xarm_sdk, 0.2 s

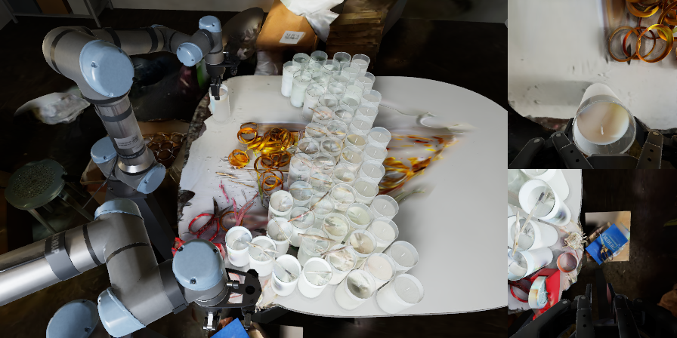R 362 -283 262, 0 0 -100, -21 -98 0, 26. L 398 586 152, 0 0 -100, -20 -98 0, 82. Camera 428 -445 1040, 7 57 -82, 99 -12 0
right.set_servo_cartesian([362.0, -283.4, 262.0, -179.8, -0.2, -12.3])
right.set_gripper_position(256)
left.set_servo_cartesian([398.2, 585.5, 151.9, -179.8, -0.2, -11.8])
left.set_gripper_position(799)

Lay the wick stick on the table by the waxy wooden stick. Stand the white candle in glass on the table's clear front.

right.set_servo_cartesian([361.9, -283.3, 261.9, -179.8, -0.2, -12.2])
right.set_gripper_position(258)
left.set_servo_cartesian([398.2, 585.5, 142.1, -179.8, -0.3, -11.8])
left.set_gripper_position(584)
